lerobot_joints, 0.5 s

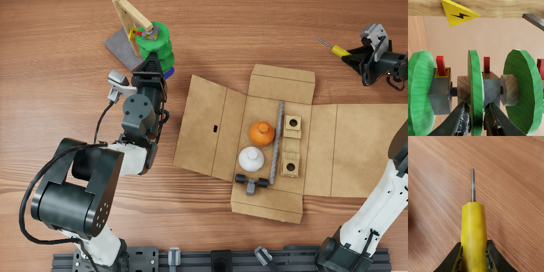R joints -25 133 100 -36 -53 -61, 509 -343 68, 54 65 -54, 74 -67 -6, 20. L joints -17 105 34 70 -12 -92, 456 152 171, 100 -7 -2, 2 0 100, 9. Camera 20 2 890, 32 4 -95, -1 -100 -5
{"right_j1.pos": -24.9, "right_j2.pos": 132.6, "right_j3.pos": 99.9, "right_j4.pos": -36.3, "right_j5.pos": -53.3, "right_j6.pos": -61.5, "right_grip.pos": 21, "left_j1.pos": -17.3, "left_j2.pos": 105.3, "left_j3.pos": 34.2, "left_j4.pos": 69.7, "left_j5.pos": -12.1, "left_j6.pos": -92.1, "left_grip.pos": 10}

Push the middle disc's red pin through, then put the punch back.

{"right_j1.pos": -28.4, "right_j2.pos": 137.0, "right_j3.pos": 100.7, "right_j4.pos": -31.4, "right_j5.pos": -54.7, "right_j6.pos": -64.2, "right_grip.pos": 0, "left_j1.pos": -17.3, "left_j2.pos": 105.3, "left_j3.pos": 34.2, "left_j4.pos": 69.7, "left_j5.pos": -12.1, "left_j6.pos": -92.1, "left_grip.pos": 0}
